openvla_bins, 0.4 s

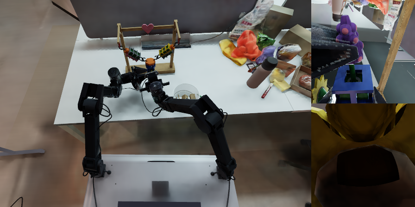R -23 -144 961, -23 -67 70, 97 -24 8, 25. L -46 -176 923, 96 -26 6, -24 -74 62, 38. Camera 865, -1 -48 -87

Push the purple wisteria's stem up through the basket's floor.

128 129 129 128 128 128 67 128 128 127 128 128 128 0
